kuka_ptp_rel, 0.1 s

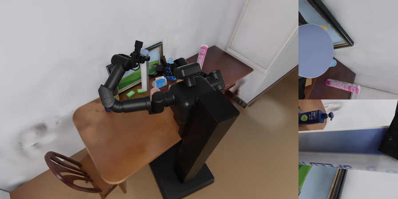R joints -40 -19 38 -133 -68 61 -29, 404 126 385, 56 79 -26, 82 -58 0, 107. L joints 82 103 122 -126 117 54 10, 425 147 521, 60 -66 -46, -74 -67 0, 65. Camera -600 533 1359, 58 -24 -78, -38 -92 0

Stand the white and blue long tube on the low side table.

R: PTP_REL {A1 -0.74, A2 1.00, A3 1.22, A4 1.95, A5 1.42, A6 -0.84, A7 0.72}
L: GRIP(24.8)
